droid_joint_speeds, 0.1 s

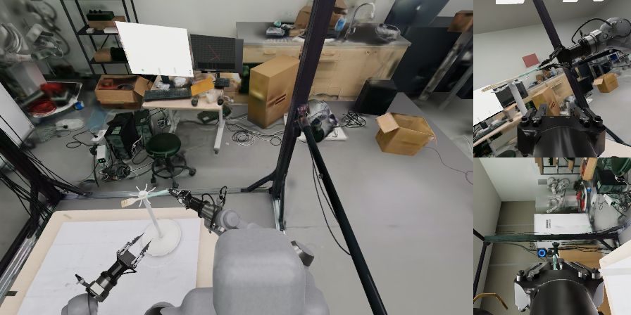R joints -16 78 -23 111 133 11 32, 492 261 428, 53 85 -1, -1 0 -100, 6. L joints 112 -63 -86 -122 -42 -13 56, 327 340 335, 83 -56 0, -51 -76 -41, 38. Camera -96 16 1249, 68 -5 -73, -5 -100 2

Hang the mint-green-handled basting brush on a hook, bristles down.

[0.25, -0.34, -0.10, 0.18, 0.25, -0.24, -0.09, 1.00, 0.00, 0.00, 0.00, 0.00, 0.00, 0.00, 0.00, 0.57]
